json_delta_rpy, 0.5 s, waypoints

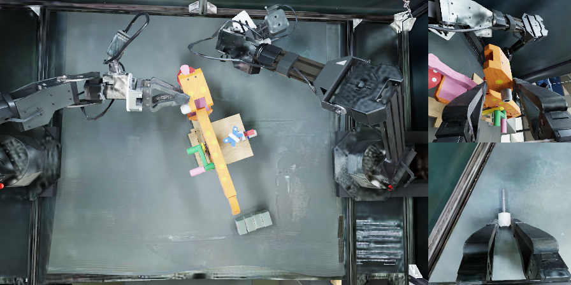R 341 -181 14, 30 -59 -75, -91 -41 -4, 16. L 138 38 233, 4 -99 -14, -41 -14 90, 39. Camera 10 10 846, 5 -6 -100, 1 -100 6

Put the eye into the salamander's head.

{"right": {"position": {"x": -0.9, "y": -12.2, "z": 32.9}, "rotation": {"roll": 0.0, "pitch": 0.5, "yaw": 0.0}, "grip": 0.00}, "left": {"position": {"x": 0.1, "y": -0.1, "z": 0.2}, "rotation": {"roll": 0.1, "pitch": 0.0, "yaw": 0.0}, "grip": 0.00}}
